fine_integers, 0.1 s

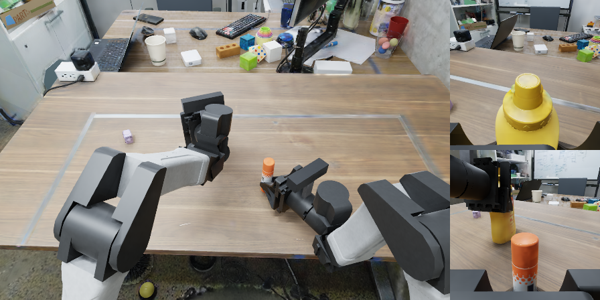R 458 -63 38, 80 60 -7, 60 -80 -2, 24. L 593 114 91, 92 31 -26, 32 -95 0, 50. Camera 12 26 638, 68 3 -73, 2 -100 -1
45835,-6312,3814,-19269,-6129,-17787,2387,59255,11422,9091,-23160,-3844,-17791,4961

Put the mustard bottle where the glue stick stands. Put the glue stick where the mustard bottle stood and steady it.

47746,-7966,9216,-19204,-5551,-18838,0,59066,11285,10074,-23170,-3869,-17793,642
